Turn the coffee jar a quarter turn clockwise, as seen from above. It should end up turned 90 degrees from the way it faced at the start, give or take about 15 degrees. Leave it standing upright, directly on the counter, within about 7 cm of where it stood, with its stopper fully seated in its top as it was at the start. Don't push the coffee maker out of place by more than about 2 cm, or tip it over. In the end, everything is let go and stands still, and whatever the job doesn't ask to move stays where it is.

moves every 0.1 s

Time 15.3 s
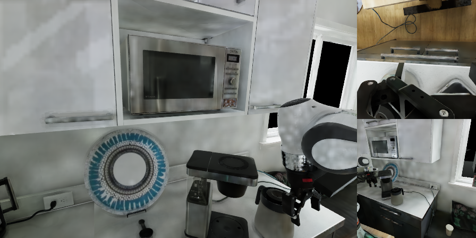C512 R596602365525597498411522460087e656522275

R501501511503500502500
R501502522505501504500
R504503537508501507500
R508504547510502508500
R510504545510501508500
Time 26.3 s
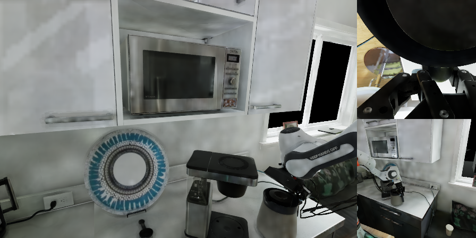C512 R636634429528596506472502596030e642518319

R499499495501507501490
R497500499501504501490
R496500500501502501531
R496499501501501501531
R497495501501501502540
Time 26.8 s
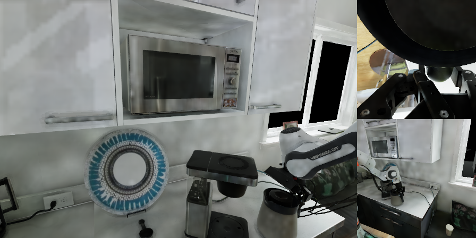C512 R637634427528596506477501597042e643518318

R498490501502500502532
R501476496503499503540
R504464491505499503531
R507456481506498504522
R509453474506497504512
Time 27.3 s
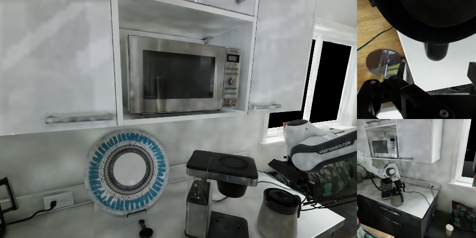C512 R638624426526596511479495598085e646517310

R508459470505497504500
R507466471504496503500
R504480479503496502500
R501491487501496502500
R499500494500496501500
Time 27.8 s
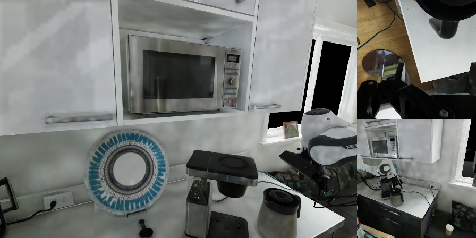C512 R640612418523596517479488597087e652517294

R498503498499496501500
R498504500498497500500
R498503502499497500500
R498502502
R498502502
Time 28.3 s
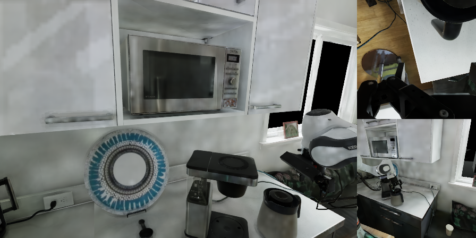C512 R640613418523596517476489597087e652517293

R499502503
R499502503
R498501503
R498500503
R498499503
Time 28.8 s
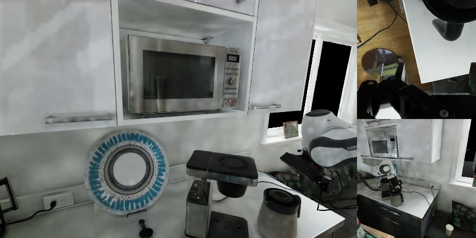C512 R640613418523596516476490596087e652517294

R498499503
R498499502
R498499502
hold
hold
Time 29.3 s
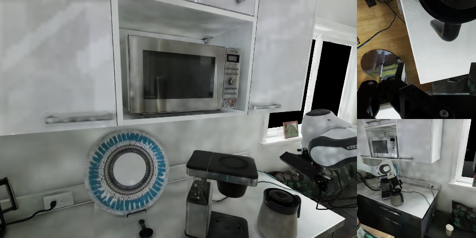C512 R640613418523596517476489596087e652517294

hold
hold
hold
hold
hold
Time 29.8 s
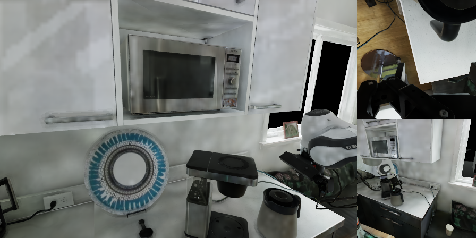C512 R640613418523596516476489596087e652517294

hold
hold
hold
hold
hold
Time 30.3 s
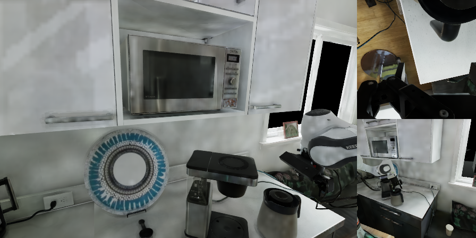C512 R640613418523596516476489596087e652517294

hold
hold
hold
hold
hold
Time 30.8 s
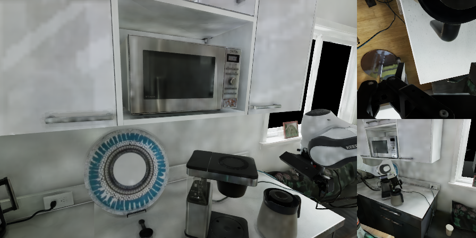C512 R640613418523596516476489596087e652517294

done
